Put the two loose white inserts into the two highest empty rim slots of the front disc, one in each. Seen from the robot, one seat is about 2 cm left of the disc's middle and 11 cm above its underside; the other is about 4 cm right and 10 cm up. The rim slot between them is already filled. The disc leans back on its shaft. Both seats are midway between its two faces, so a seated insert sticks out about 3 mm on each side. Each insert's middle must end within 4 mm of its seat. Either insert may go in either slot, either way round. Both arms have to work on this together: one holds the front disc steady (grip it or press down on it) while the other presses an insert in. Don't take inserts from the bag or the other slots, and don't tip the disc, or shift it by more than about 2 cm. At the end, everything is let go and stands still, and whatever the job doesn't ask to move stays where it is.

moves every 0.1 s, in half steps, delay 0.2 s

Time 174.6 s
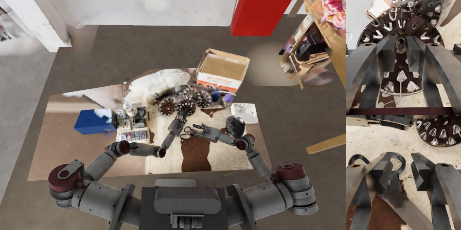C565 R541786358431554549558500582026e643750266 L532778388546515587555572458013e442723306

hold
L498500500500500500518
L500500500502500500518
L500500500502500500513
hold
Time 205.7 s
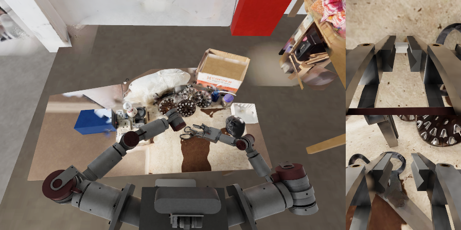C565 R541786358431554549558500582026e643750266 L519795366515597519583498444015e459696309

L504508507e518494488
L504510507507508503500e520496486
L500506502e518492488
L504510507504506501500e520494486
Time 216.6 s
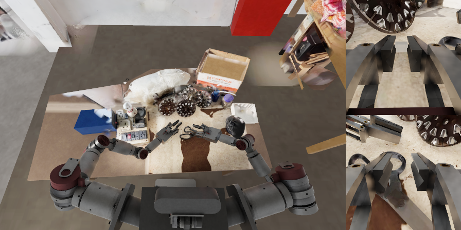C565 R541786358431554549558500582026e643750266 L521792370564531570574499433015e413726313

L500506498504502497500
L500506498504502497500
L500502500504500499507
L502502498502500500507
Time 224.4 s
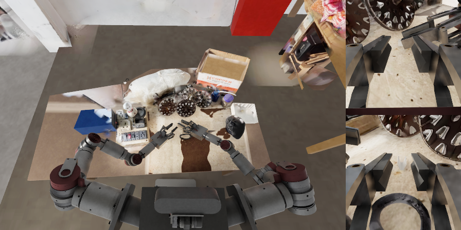C565 R521793370426537557566519573026e627753270 L511784360560538570576499435029e402723315

R500500500500500500495
R500500500498500500491
R500502500500500500491
R500500500500500500491
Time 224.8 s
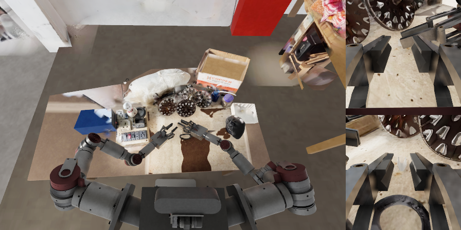C565 R520793370426537557566520573022e627753271 L511784360560538570576499435029e402723315

R500500500500500500494
hold
hold
hold
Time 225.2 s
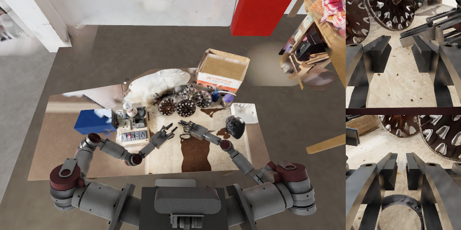C565 R521793370426537557566520573011e627753271 L511784360560538570576499435029e402723315

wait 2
R500500500500500500495
R500500500500500500495
R500500500500500500495
R500500500500500500495
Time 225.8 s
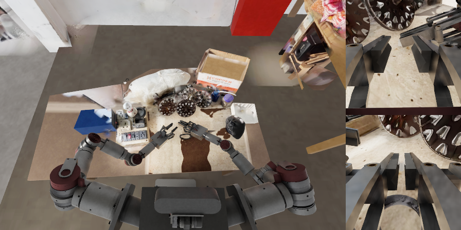C565 R521793370426537557566520573007e627753271 L511784360560538570576499435029e402723315

hold
hold
R500500500500500500506
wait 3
R506490497 L500500500500500502500
R511480496 L502500502
R515478493 L505498503503500504500
R517480493500502498500 L503498504
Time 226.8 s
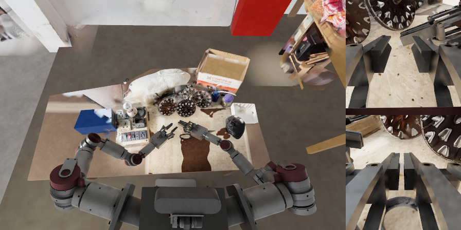C565 R521790370426536556565521573005e627753270 L511784360559539570576500436029e403723315

R518480499496506501500 L502498502503500504500
R519480502494508501500 L503500504505500503500
R519480502494508501500 L505500503
R517478503496506501500 L505498503503500504500
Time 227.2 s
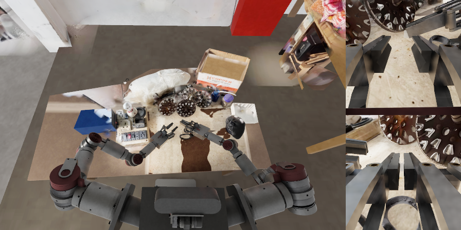C565 R525786370428538558568524569005e628753267 L511784361559538571576503436029e404723316

R517478503494508501500 L503498504505500503500
R513486502496506501500
R513488504494508501500 L504500501503502504500
R516484511491512504500 L505500503505500505500
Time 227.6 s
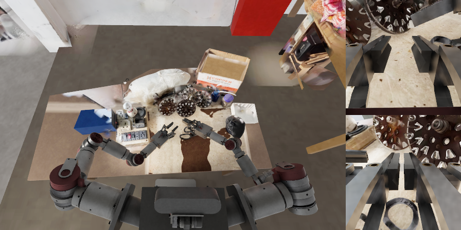C565 R528781370430538560571527565006e627753265 L512783362558537572576505436029e405723315

R517482513489514504500 L505498505507500507500
R517484513489514504500 L507498505505500505500
R515484513489514504500 L507498505505500505500
R517484515489514504500 L507496507507500507500
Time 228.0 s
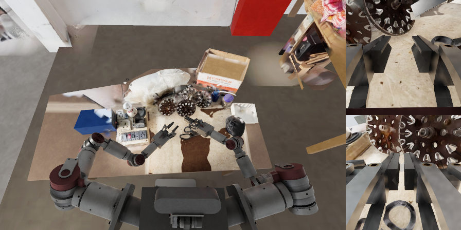C565 R531779372434541563575533557006e623753263 L513783362557537573576510436029e407723315

R517484515489514504500 L507498507507500507500
R513486514490512502500 L507498505505500505500
R513486514490512502500 L507498503505502505500
R515484515489516504500 L505498505505502505500
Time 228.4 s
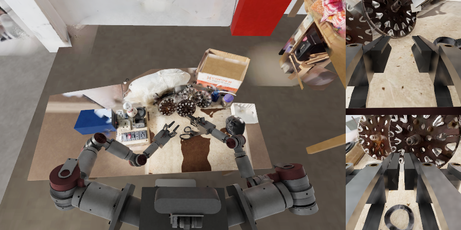C565 R535776375440546566580540544006e616753262 L514783364556536575575516436029e410723315

R515482515489516504500 L505498507507500505500
R511484512491512504500 L505496505507500505500
R513484514491512504500 L507498503505500505500
R515484515489514504500 L507498505505500507500
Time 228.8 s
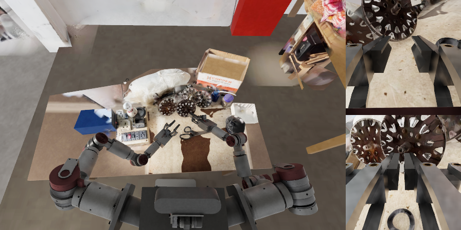C565 R538773378446549568583545533006e610752263 L515782365555534576574521437029e412723316

R516482517487516505500 L507498507507500507500
R513482514491514504500e493494526 L507498505505500505500
R513482514491512504500e499496529 L507498503505500505500
R520484519490512502500 L507496505507500505500
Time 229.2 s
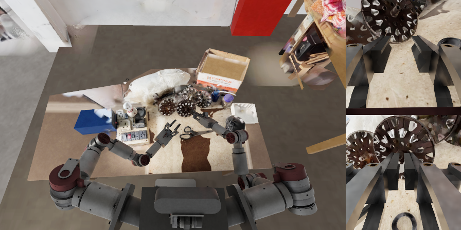C565 R541770381451554569584551520006e605750266 L516782366554533578574527438029e415723315

R518480519489516504500 L507498507507500505500
R513482514491514504500 L505498505505502505500
R511482514491512504500e497490535 L505498505505502505500
R513482516488514502500e501488547 L505498507507500507500
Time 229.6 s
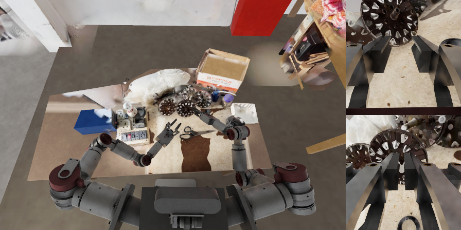C565 R545767384457558569584554507007e602748271 L517781367553531579573532439029e417723315

R518480521489514498500 L507498505507500507500
R514480520490512500500 L507496503505500505500
R505476517491508494500 L507498505505500505500
R501474516489506488500e484466566 L507498507507500507500
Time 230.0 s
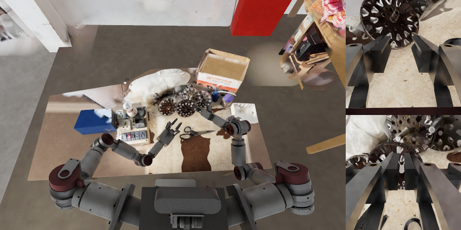C565 R548764387463563568583555494007e600745280 L518781368552530580571537440029e419723315

R498468519491506485500e486460572 L507498507507500507500
R503476518495504487500 L505496505505500503500
R490480510499496482500 L507496505507500505500
R480484504499490474500 L508496509510500508500
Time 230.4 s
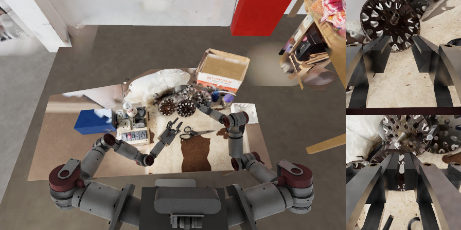C565 R548759390471571565587548486007e596739290 L520781369551528581569542442029e422723314

R480482504500492480500e493472538 L507498505507500507500
R478486502502490481500e498476533 L507498505507500507500
R478490502505484475500 L510496508510500508500
R482492500504488481500 L509496506507500507500
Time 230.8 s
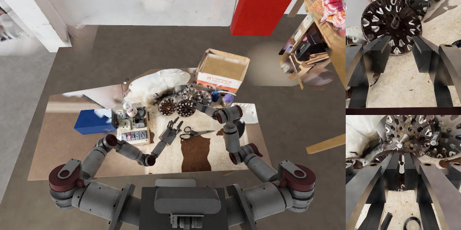C565 R545757391479575563593534490007e593733297 L521780371550526583567549444029e425723313

R479492498502488481500 L509496506507502507500
R475496497504484477500 L508496509508502509500
R477492498505488483500 L507496507507500507500
R479494496502486481500 L510498508507500507500
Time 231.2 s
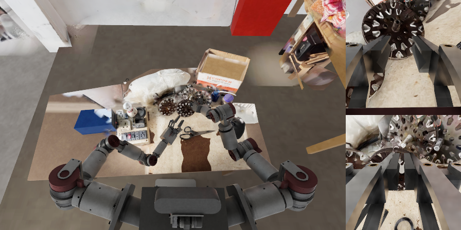C565 R541757391485577563598519501007e591729301 L522779372549523584565555447029e428723312

R475496495504482477500e487478515 L510498510510500508500
R479494496505488483500 L508496509507500507500
R479494498504488481500 L510496508507500507500
R475496497504484477500 L513496512507500507500
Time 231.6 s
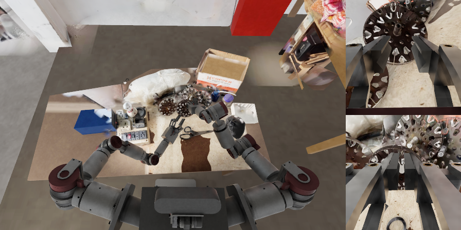C565 R536756390490577564599503512007e587725303 L524779375548520585561562451029e431723311

R477494496503486483500 L512496510507500507500
R480498500503488485500 L510496510507500505500
R482502501503488483500 L511498512505500505500
R480502502503488483500 L511498512505500505500
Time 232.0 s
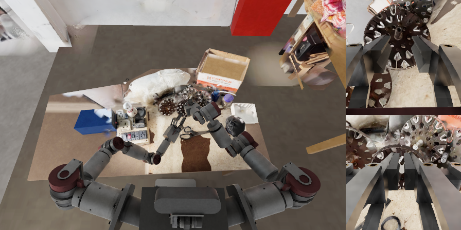C565 R532756389494577564597490521007e584722304 L526778377547518586559567454029e434723310

R484500501504492487500 L508498509
R489502504502494491500 L505498505503500504500
R493508505501494494500 L503498506
R495508507 L504498507
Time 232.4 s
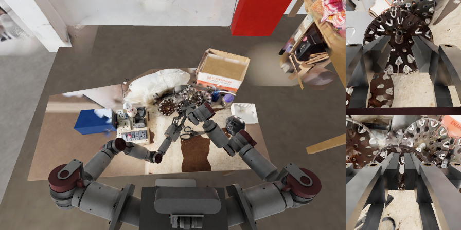C565 R529757389497576565594480527007e581719305 L527778379547517587557569456029e436723309

R495508507501498496500 L505498507
R495508507501498496500 L503498506502500502500
R495506505501496496500 L503498504
R497504505 L503500504
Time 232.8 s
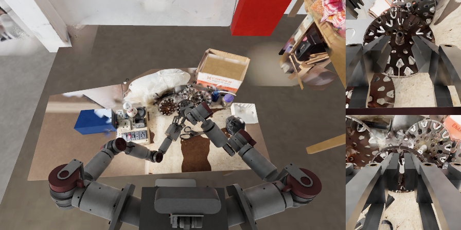C565 R528759391498576565593476530007e581718305 L528777380546517587556570456029e437723309

R496504503 L503500504
R498504502e492502491 L503500504
R499504504500498498500e492502491
R498506502 L500500502
